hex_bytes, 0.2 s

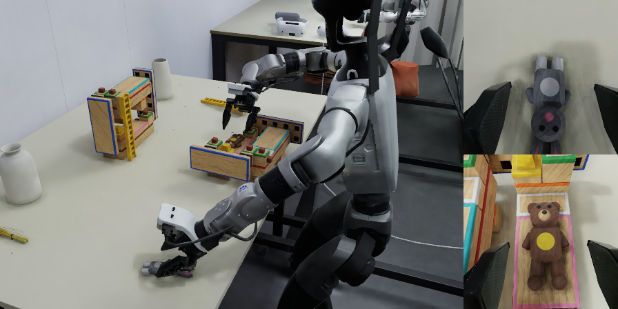R 12 546 1111, -32 64 -70, -90 3 43, 58. L -136 607 665, -76 65 5, 4 -4 100, 64. Camera 638, 0 49 87, 100 0 0

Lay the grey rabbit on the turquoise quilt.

8008008008008008004767CE7F585E8047F98073B4
